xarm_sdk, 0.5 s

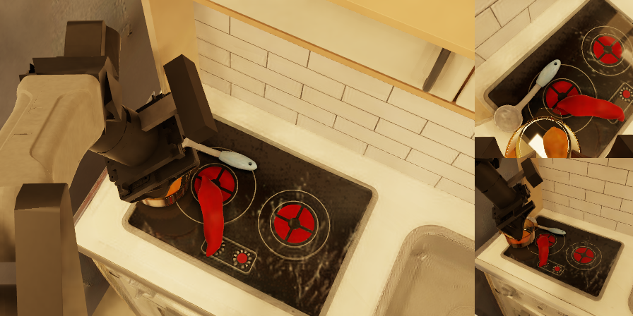R 369 146 41, 30 -38 -87, -72 -70 6, 43. Camera 144 -85 803, 36 18 -92, 45 -89 0
arm.set_servo_cartesian([368.7, 145.6, 40.5, 176.4, -28.8, -44.0])
arm.set_gripper_position(491)

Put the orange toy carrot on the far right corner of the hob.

arm.set_servo_cartesian([376.9, 141.4, 28.8, 175.7, -31.3, -43.8])
arm.set_gripper_position(496)
